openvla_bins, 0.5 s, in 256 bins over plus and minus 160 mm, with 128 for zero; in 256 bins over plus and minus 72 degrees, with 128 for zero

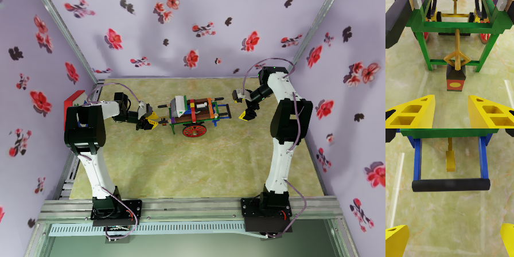R 226 -95 915, -58 46 67, -10 -86 50, 93. L -183 -39 930, 89 13 45, 13 85 -50, 33. Camera 847, 0 -50 -86

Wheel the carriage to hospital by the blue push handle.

107 133 128 128 128 128 254 104 132 110 109 101 118 90
